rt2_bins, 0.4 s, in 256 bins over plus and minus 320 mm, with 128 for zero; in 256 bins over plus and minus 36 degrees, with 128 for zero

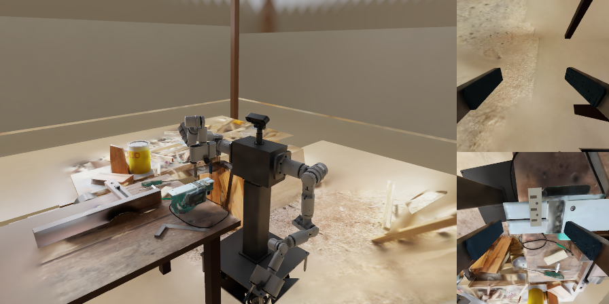R 369 -116 210, 1 -1 -100, 99 -16 1, 94. L 520 409 -297, 74 1 -67, 3 -100 2, 94. Base. Camera 1417 1108 930, -67 -65 -34, -70 72 0

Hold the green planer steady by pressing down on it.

0 128 128 128 128 128 128 0 128 128 128 128 128 128 0 133 128 132
